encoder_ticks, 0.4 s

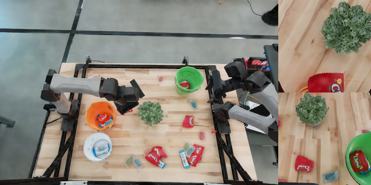R joints -53 41 55 -74 -31 -42, 65 -330 207, 2 67 -74, 100 -2 1, 74. L joints 0 99 94 -69 -9 -32, -8 121 190, 15 -27 -95, -86 -51 1, 49. Camera -305 24 1045, 41 1 -91, 2 -100 -1
1444,2515,2676,1208,1697,1575,74,2046,3180,3118,1260,1942,1688,49

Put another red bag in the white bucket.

1444,2515,2676,1208,1697,1575,74,1926,3090,3024,1269,1917,1631,44
